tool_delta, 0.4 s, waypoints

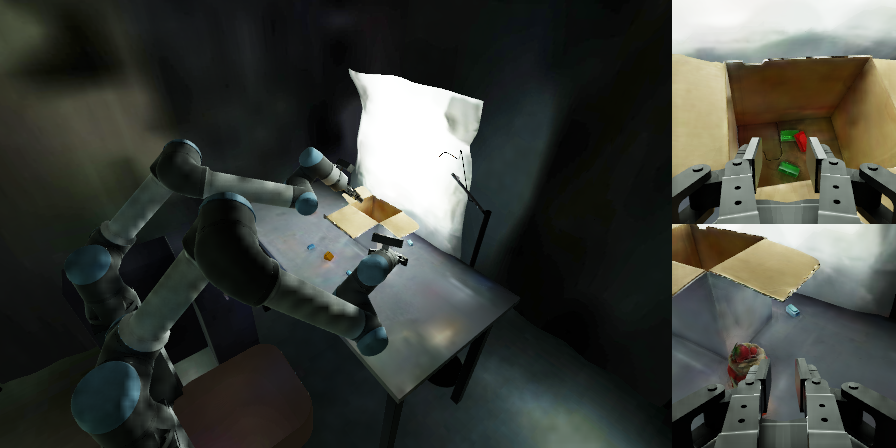R 186 705 845, 34 48 81, 92 0 -39, 19. L 83 657 1149, 63 73 25, 48 -11 -87, 32. Camera 873, 0 57 82, 100 0 0

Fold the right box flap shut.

R523488636494497503481 L455417466476524531475
